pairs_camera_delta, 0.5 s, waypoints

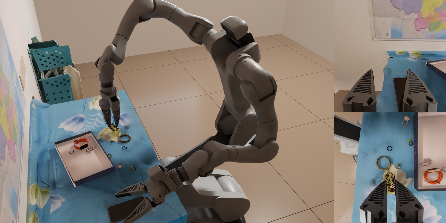R -279 69 1676, 1 82 57, -88 28 -39, 30. L -164 353 1192, -87 48 -4, -33 -53 78, 119. Base. Camera 1060, 0 -83 -56

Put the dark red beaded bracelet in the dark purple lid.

R: position x=-121 y=+78 z=-133 rotation rx=-9.9 ry=+11.0 rz=+21.5 grip=-4 | L: position x=+0 y=+0 z=+0 rotation rx=+0.0 ry=+0.0 rz=-0.1 | base forward=+0 left=+0 turn_left=+0.0
